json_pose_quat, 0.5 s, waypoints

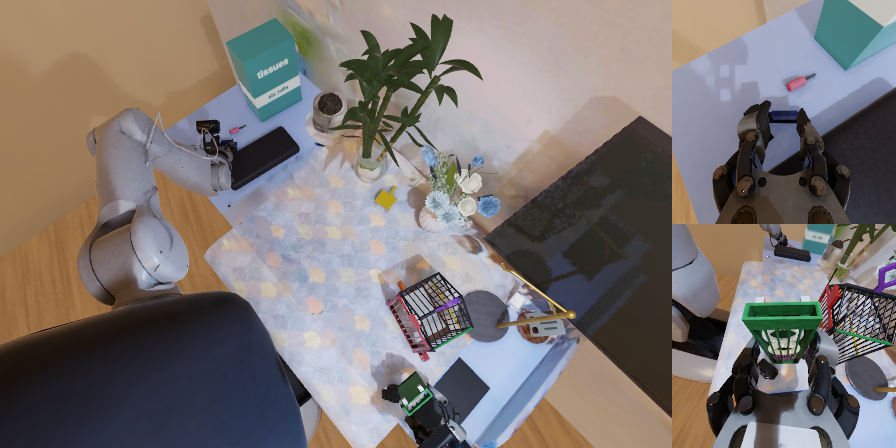R 353 -164 213, -17 94 -30, 96 23 16, 68. L 160 780 36, 27 82 -50, 95 -32 -1, 33. Camera 230 -11 1020, 15 33 -93, 91 -41 0
{"right": {"position": [0.353, -0.164, 0.213], "rotation": [0.421, -0.461, -0.660, -0.418], "gripper": 0.068}, "left": {"position": [0.160, 0.780, 0.036], "rotation": [0.295, -0.703, -0.504, -0.406], "gripper": 0.033}}

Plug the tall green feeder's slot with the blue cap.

{"right": {"rotation": [0.420, -0.461, -0.661, -0.418], "gripper": 0.052}, "left": {"position": [0.178, 0.755, 0.080], "rotation": [0.257, -0.728, -0.458, -0.442], "gripper": 0.022}}
